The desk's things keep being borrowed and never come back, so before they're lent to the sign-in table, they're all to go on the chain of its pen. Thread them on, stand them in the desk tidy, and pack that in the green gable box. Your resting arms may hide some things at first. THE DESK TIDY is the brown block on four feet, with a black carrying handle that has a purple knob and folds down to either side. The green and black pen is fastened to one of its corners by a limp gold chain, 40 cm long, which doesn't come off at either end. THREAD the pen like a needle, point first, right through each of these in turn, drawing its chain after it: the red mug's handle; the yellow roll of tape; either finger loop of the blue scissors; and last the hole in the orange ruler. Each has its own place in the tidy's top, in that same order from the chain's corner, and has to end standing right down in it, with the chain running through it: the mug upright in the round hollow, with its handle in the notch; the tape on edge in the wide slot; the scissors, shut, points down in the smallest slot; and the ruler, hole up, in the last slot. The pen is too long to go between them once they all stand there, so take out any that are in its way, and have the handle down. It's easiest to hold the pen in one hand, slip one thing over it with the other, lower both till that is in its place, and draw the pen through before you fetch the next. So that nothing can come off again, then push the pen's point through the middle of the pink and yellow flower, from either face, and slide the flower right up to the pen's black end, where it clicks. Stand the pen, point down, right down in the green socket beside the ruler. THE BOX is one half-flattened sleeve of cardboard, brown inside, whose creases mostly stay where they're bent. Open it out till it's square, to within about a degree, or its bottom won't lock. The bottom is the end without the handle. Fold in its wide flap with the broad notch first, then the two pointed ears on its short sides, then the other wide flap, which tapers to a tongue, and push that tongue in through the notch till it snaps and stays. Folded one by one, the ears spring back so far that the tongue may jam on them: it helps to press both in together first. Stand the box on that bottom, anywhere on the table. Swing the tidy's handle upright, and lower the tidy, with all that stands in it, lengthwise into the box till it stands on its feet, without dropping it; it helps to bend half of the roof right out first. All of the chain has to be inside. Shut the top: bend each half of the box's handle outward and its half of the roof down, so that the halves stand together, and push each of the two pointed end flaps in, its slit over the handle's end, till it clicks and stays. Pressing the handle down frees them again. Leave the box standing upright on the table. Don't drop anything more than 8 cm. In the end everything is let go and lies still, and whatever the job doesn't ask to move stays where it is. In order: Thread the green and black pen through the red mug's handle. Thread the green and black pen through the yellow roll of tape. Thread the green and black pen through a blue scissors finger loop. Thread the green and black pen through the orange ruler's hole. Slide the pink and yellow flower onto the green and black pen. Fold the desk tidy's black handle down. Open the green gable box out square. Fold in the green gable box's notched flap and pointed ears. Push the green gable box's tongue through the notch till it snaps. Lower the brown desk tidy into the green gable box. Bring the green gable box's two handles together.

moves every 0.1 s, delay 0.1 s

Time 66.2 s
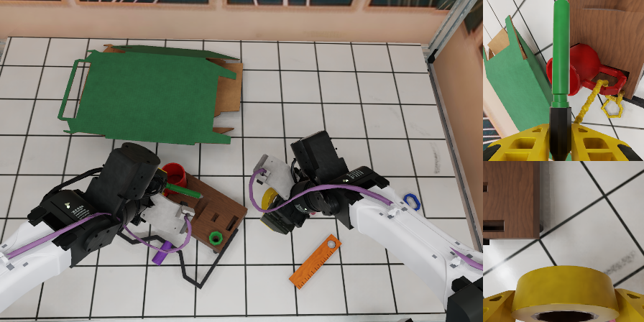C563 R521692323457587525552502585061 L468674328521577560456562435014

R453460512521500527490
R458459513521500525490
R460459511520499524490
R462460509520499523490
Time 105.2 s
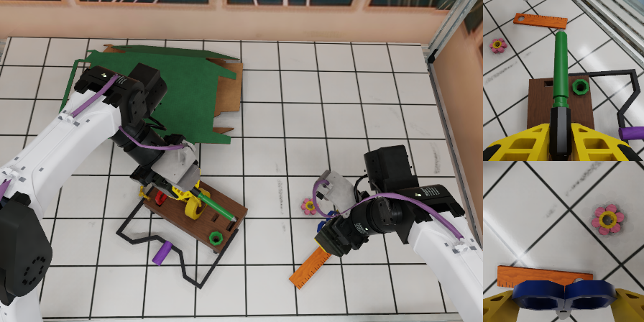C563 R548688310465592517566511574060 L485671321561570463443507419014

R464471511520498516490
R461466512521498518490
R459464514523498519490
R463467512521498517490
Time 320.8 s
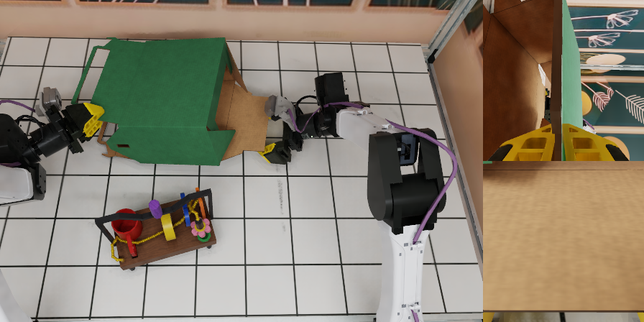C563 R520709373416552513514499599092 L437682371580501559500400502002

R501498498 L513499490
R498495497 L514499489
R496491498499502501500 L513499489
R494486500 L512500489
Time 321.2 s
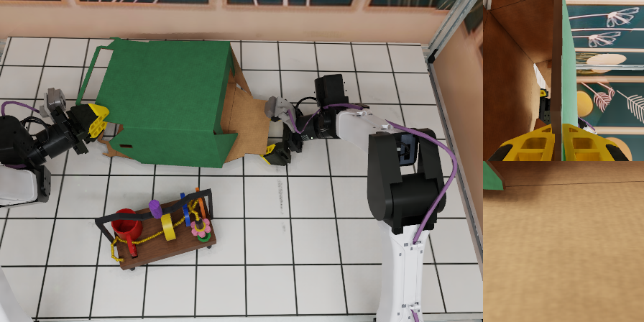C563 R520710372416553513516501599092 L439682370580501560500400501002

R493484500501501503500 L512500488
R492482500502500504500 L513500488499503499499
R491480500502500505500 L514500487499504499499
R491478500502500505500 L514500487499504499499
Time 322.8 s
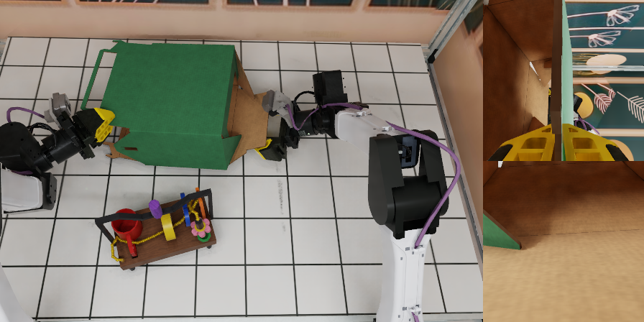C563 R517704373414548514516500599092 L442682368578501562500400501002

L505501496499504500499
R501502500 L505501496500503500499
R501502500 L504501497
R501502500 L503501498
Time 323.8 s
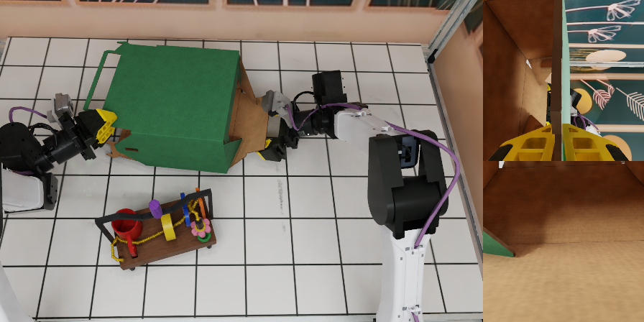C563 R516704373414548514516500599092 L444681367580500560499400501002

R531504497499498497500 L503501499
R537499501 L502501499
R538494504 L501501500
R531487506502498499500 L499501501499496500499
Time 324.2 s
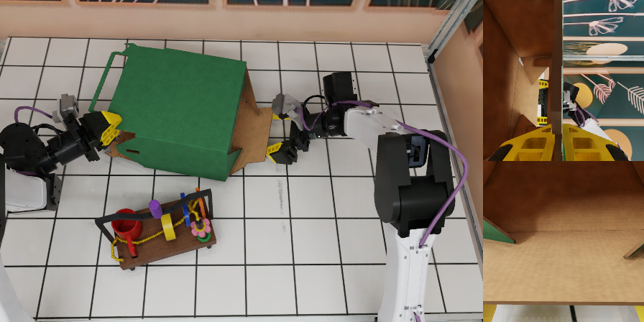C563 R524705372415551513516502599092 L446681365582500557500400501002

R524485505 L499500502499496500499
R513480506 L498500503499496500499
R505476507 L496500504500495500499
R496487506 L494500505499495500499
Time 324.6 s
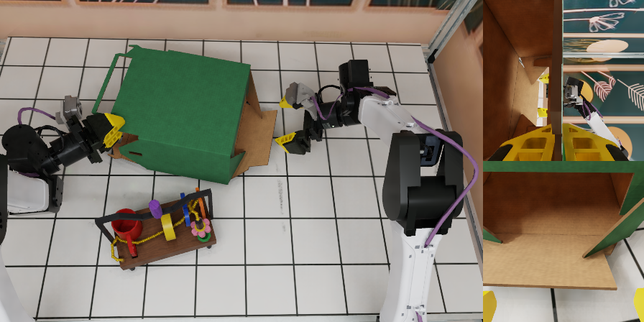C563 R529698375415551514515498599092 L448682364583500556500400501002

R489501503497499500500 L493500505499495500499
R485513500496500500500 L493500506499495500499
R478517501496500500500 L493500505500495500499
R477520503496500499500 L493499505500495500499
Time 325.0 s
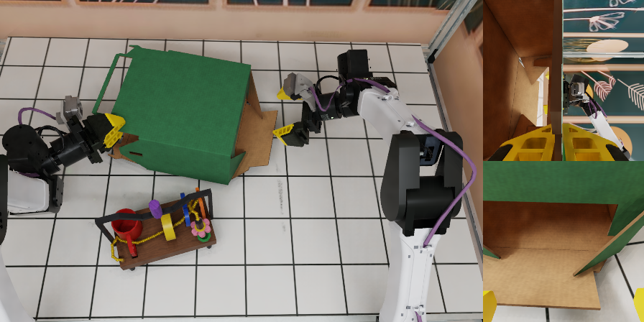C563 R527694377415550514515497599092 L448682364583500556500400501002

R480523505496501499500 L493499505500495500499
R486527506496502498500 L494500506500495500499
R489529507497503498500 L494500506500495500499
R491531507497503497500 L494500505499496500499
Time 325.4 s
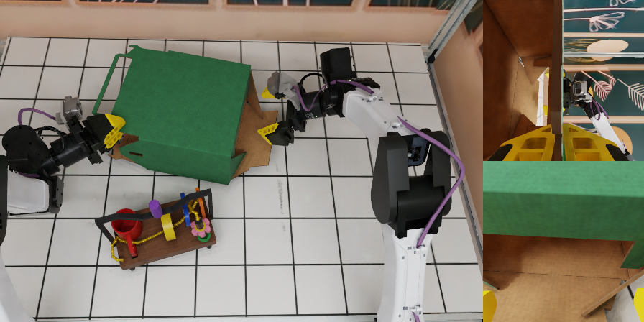C563 R518693377413548512513498599092 L448681364583500556500400501002

R490532505496502497500 L494500505500496500499
R490534503496502497500 L494500505500496500499
R489534501496502496500 L495500505500496500499
R488535500495502496500 L496500504
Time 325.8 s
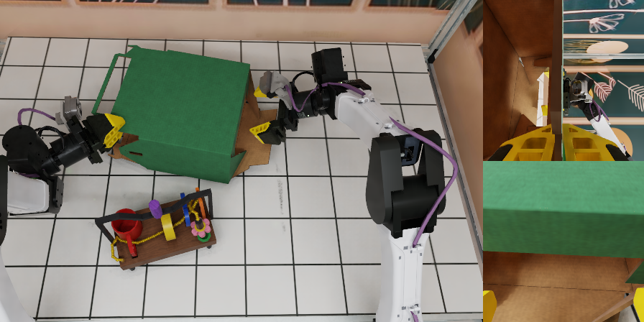C563 R514693378413548513513497599092 L448681364582500557500400501002

R488536498495502496500 L497500503
R489537497495503496500 L498500502
R490537497494503496500
R490537497494504495500
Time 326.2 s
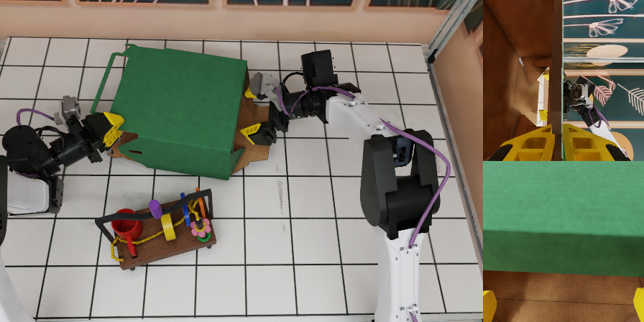C563 R509694377412547513512495599092 L447681365581500558500400501002

R490537496493504494500
R489537495493503494500
R490537495492504494500 L502500498
R495537496492504494500 L502500498
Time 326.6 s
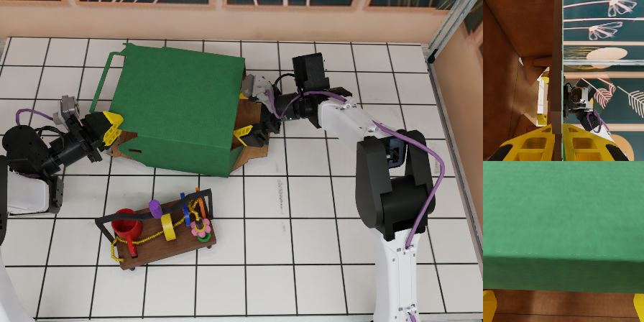C563 R505695377412546513512494599092 L447681366580500560500400501002

R497536496492503494500 L502500498
R499536495492503494500 L502500497
R499535495492503494500 L502500498
R510532493492502494500 L502500498
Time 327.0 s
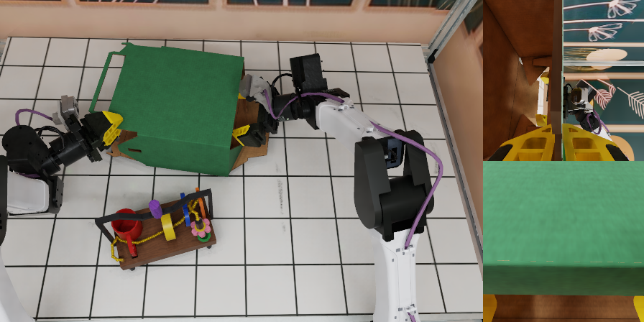C563 R504695377412546514513494599092 L447681366580500560500400501002

R521529491492502494500 L502500498
R531525490493502494500 L502500498
R540520489493502495500 L502500498
R546514489492503495500 L502500498
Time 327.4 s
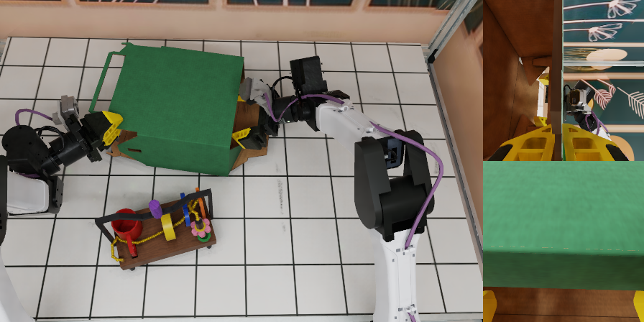C563 R505697375412546513512495599092 L447681366580500560500400501002

R549506491494503495500 L501500498
R548498493497502496500 L501500498
R544489494 L501500498
R541484494503499499500 L502500498
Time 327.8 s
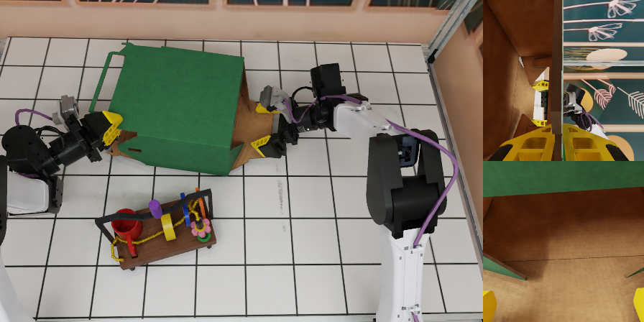C563 R517702373415551512515503599092 L447681366580500560500400501002

R537483493503498500500 L502500498
R531484493503498501500 L501500499
R525488494503498501500
R520490495503498501500
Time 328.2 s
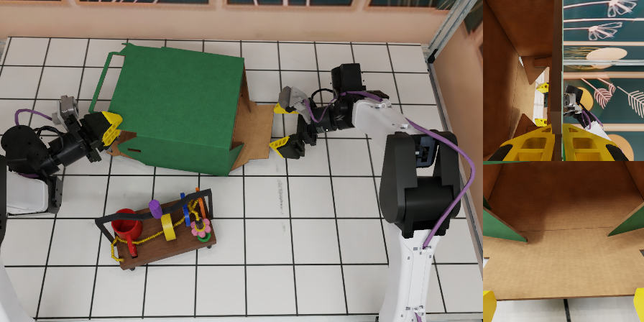C563 R527701372416553512516503599092 L446681365580500560500400501002

R517491496503498501500
R514493497503498501500
R512495498
R511498498
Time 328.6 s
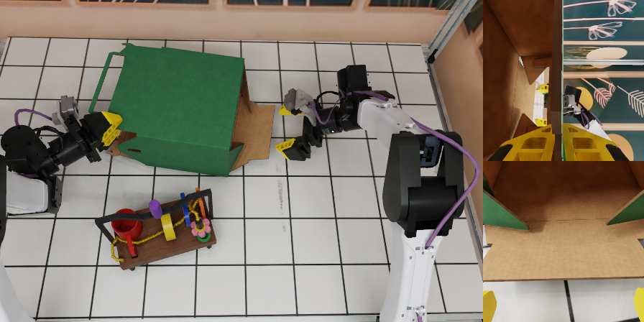C563 R529702371416553512515501599092 L446681365580500560500400501002

R510501498501499501500
R510502498
R510502498
R510502498
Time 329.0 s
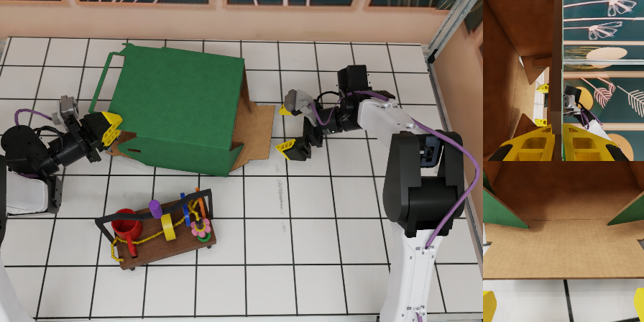C563 R529702371416553512514500599092 L446681365580500560500400501002

R510502498
R510502498
R510502498
R509502498
R505502497
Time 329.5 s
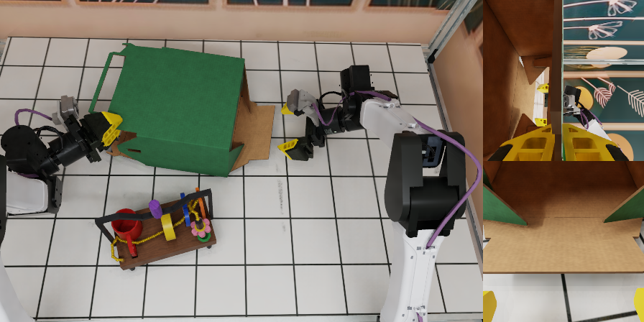C563 R531702371416553513514499599092 L447681365580500559500400501002

R501502497
R498502498
R499502499
R499503500
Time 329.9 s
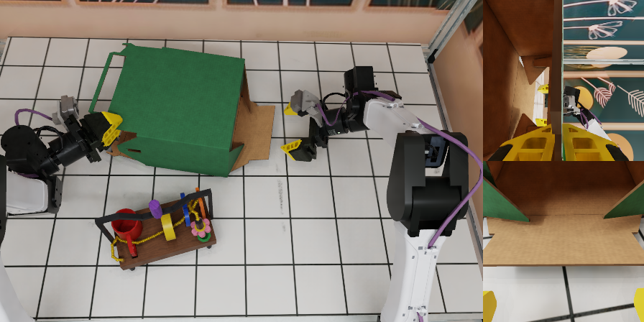C563 R532701371416552512514499599092 L447681365580500559500400501002

R499503500
R499502501
R499502501
R499502501
hold
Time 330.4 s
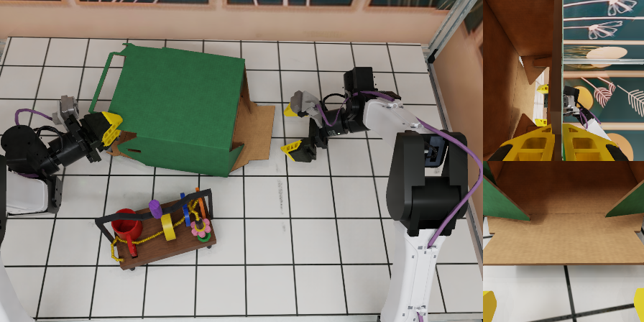C563 R532702371415552512514500599092 L447681365581500559500400501002

hold
R500498502
R500499502
R499507501501501500500
R498516500
R493518500501502499500
R489517501
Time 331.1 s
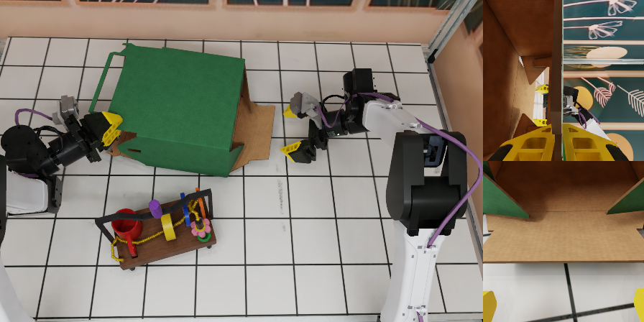C563 R532703370415552512514500599092 L447681365581500559500400501002

R483510504
R478505506
R477504506501501500500
R480503506
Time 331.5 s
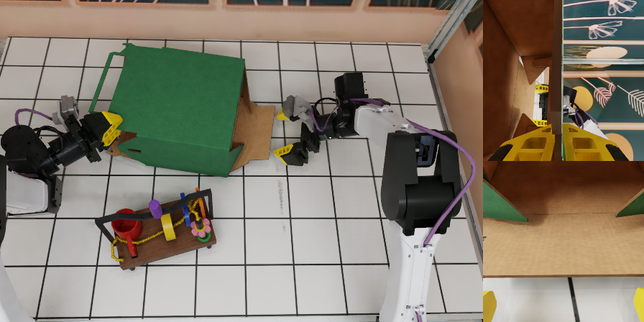C563 R527706370415551511514501599092 L447681365581500559500400501002

R484500506501503501500
R485496506502502502500
R484493506502502503500
R483490506503502504500
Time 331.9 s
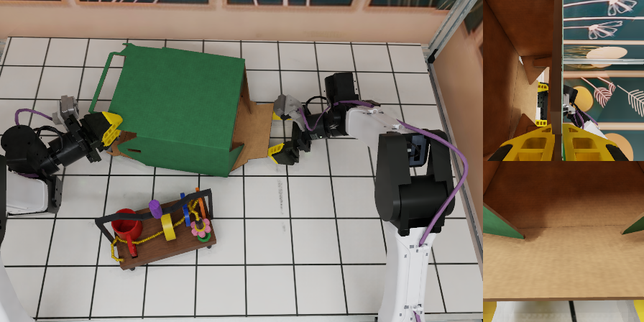C563 R523706371414550512515502599092 L447681365581500559500400501002

R482489505503501505500
R482487504503501506500 L501500500
R481484504503500507500
R480484504504500508500 L502501500
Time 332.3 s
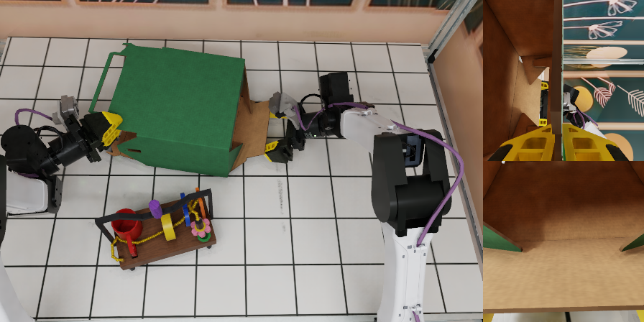C563 R520705372413548513516503599092 L447681365581500559500400501002

R478482504504500509500
R477482504504500509500 L502501500
R477480504504500510500 L503501500
R477479504505500510500 L503501500
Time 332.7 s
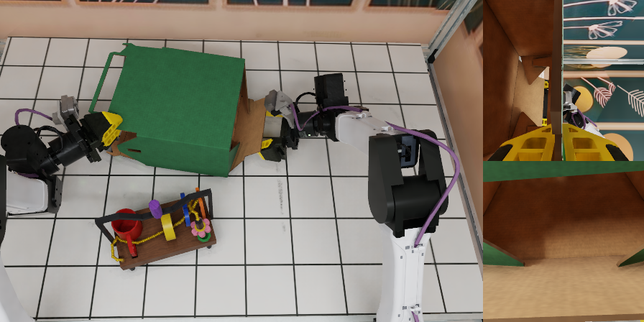C563 R516704373411543514517503599092 L447681365581500559500400501002

R478480504505500508500 L503501500
R478479505505499507500 L504501500
R480481504506499506500 L503501499
R481482503506498506500 L503501499
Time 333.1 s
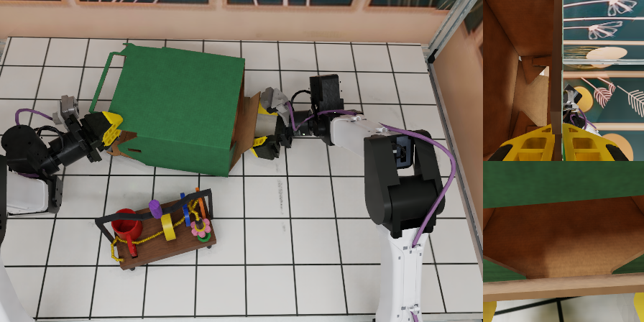C563 R513702374409538515518505598092 L447681365580500559500400501002

R480482503506498505500 L503502499
R480483502505498505500 L502502498
R479484501505498505500 L502502498
R479485501505498504500 L502502498
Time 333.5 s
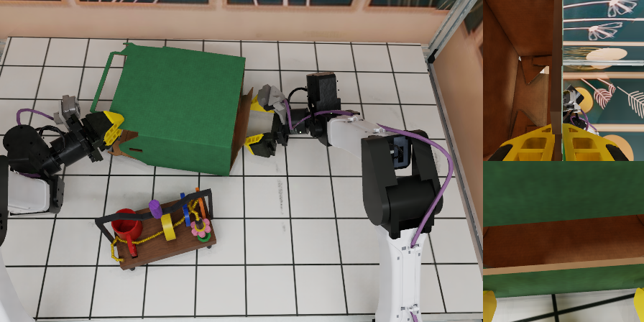C563 R510701375408536516518504598092 L447681366580500560500400501002

R480487502505498504500 L502502498
R483488501504498503500 L502502498
R485489502504498503500 L502502498
R486489501505498503500 L502502498
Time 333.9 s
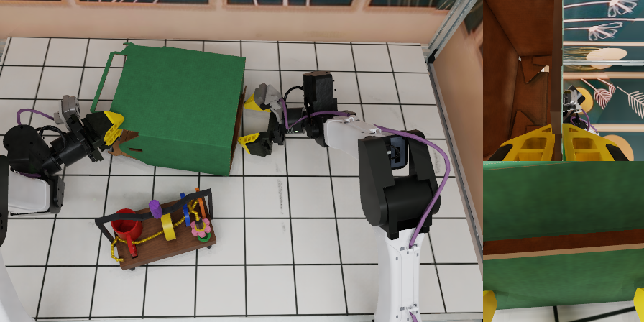C563 R508700375408535516518504598092 L447681366580500560500400501002

R486489501505498503500 L502502498
R486489502505498502500 L501502498
R486489501505498502500 L501502498
R488490502505498502500 L501501498
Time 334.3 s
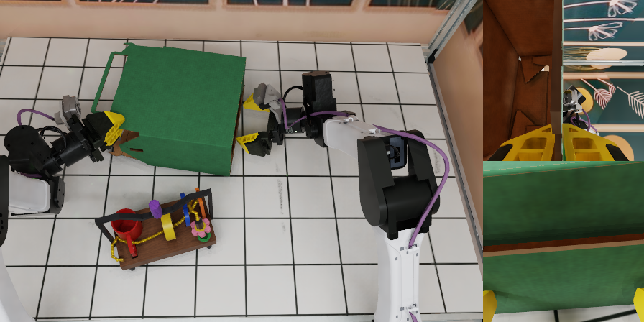C563 R508700375407535515518504598092 L448681366580500560500400501002

R492491503504499502500
R495492503504500502500
R495492503504500501500
R496493502503499501500
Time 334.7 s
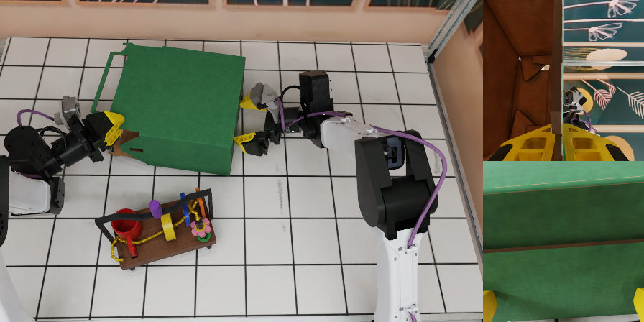C563 R506699375407533515517503598092 L448681366579500561500400501002

R496495500 L501500498
R496495500 L501500498
R497495500 L501500498
R497496500 L501500498
R497496500 L501500498
R497496500 L501500498
R497496500 L501500498
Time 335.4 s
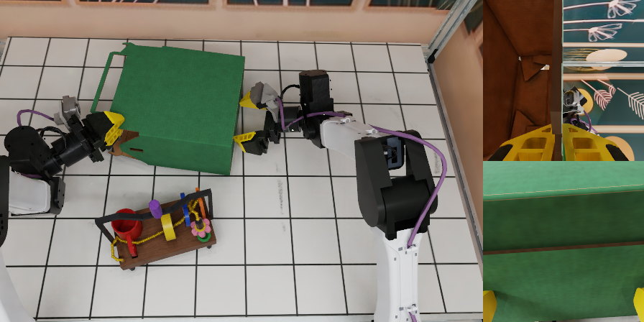C563 R505698375407533516517502599092 L447681366579500561500400501002

R498497500
L501500498
L501500498
L501500498
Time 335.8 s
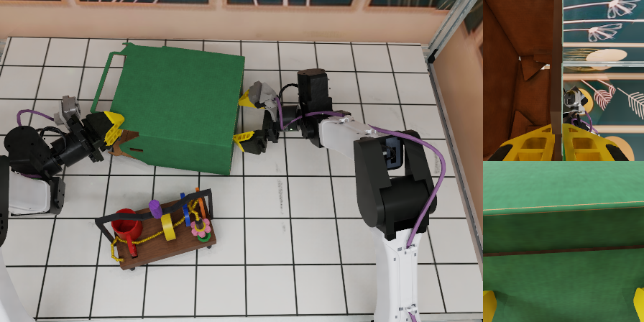C563 R505698375407532515516501599092 L447681366579500561500400501002

L501500497
L501500496
L501500495
L501500494
L501500494
L501500495
R502500501 L501500496
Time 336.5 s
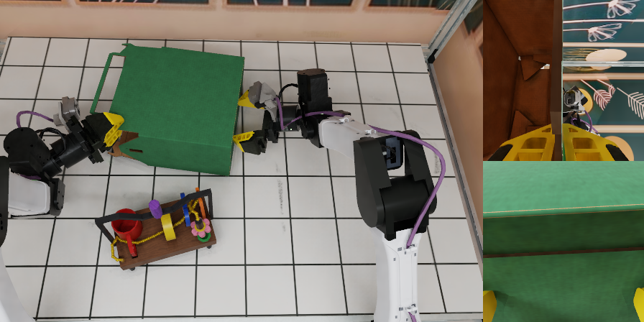C563 R504697375406532515516501599092 L447681365579500561500400501002

R502500501 L501500496
L501500496
R502500501 L501500496
L501500496
L501500496
L501500496
L501500496
L501500496
L501500496
L501500496
R501500503 L501500495
R501500505 L501500494
R502500506 L501500493
R502502507 L501500492
R503506504 L501500494
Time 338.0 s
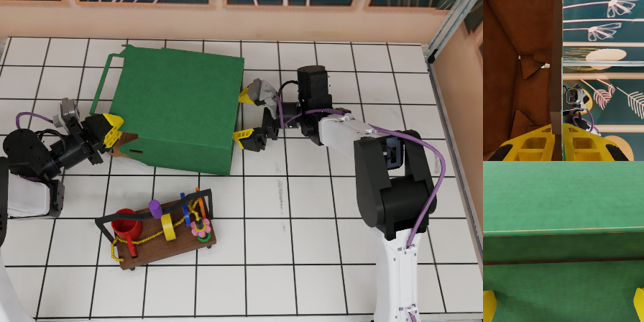C563 R504695376406531515515498599092 L447681364579500561499400501002

R504510501496501499500 L501500495
R504513499495501499500 L501500496
R504513499495502499500 L501500496
R504513499495501499500 L501500496
R504513499495501499500 L501500496
R504513499495501499500 L501500496
R504512499495501499500 L501500496
R504512499496501499500 L501500496
R504512499496501499500 L501500496
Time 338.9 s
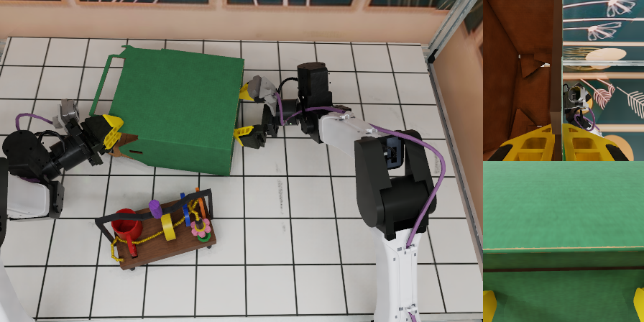C563 R504694377406530515515497599092 L447681364579500561499400501002

R504512499496502499500 L501500496
R503510499496502499500 L501500497
R502507499497501499500 L501500497
R501506499 L501500497
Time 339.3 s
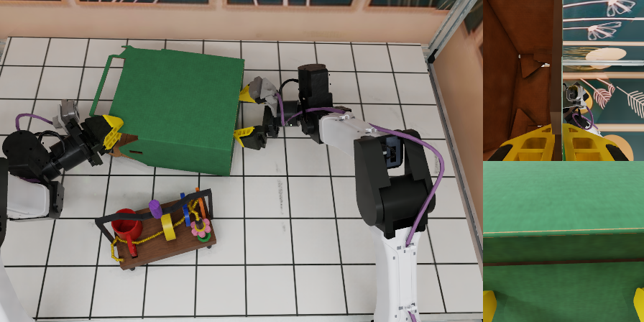C563 R504696377406531515515499599092 L447681364579500561499400501002

R501505499 L501500497
R501504499 L501500497
R500502499 L501500498
L501500498
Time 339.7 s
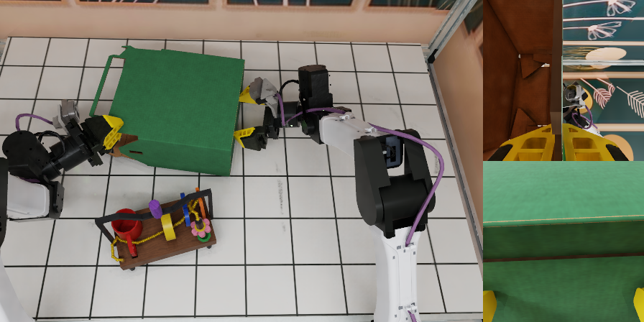C563 R505697377406531515516501599092 L447681363579500561499400501002

L501500498
L501500498
L501500498
L501500498
L501500498
R497501500 L502500497
R494501500 L503500497
R492501501 L504500497
R490501501 L505500497
R487501501 L505500497
R484500501 L506500497
R482499502 L506500497
R480498502 L506500498
